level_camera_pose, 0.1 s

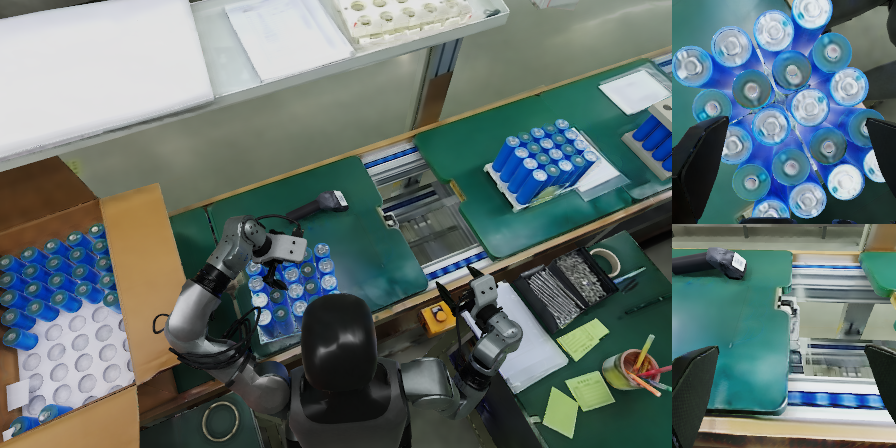R 271 903 345, -43 28 86, 90 3 44, 82. L -109 830 336, 44 89 -11, -21 -2 -98, 81. Camera 1059, -1 88 48, 100 1 0
R568726336457528586590503544082 L473707334544589489479498402081

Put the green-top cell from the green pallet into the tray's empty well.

done
